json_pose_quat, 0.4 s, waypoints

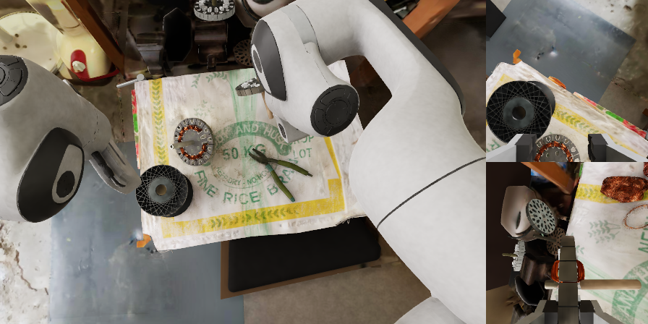R 708 -62 178, 55 20 -81, -76 -30 -58, 14. L 560 251 209, 0 0 -100, 79 61 0, 41. Camera 415 3 753, 21 0 -98, -2 -100 0
{"right": {"position": [0.708, -0.062, 0.178], "rotation": [0.249, -0.786, 0.536, -0.177], "gripper": 0.014}, "left": {"position": [0.560, 0.251, 0.209], "rotation": [0.003, -0.443, -0.896, -0.001], "gripper": 0.041}}

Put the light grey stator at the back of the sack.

{"right": {"position": [0.716, -0.062, 0.154], "rotation": [0.251, -0.784, 0.540, -0.174], "gripper": 0.000}, "left": {"rotation": [0.002, -0.443, -0.896, -0.001], "gripper": 0.044}}
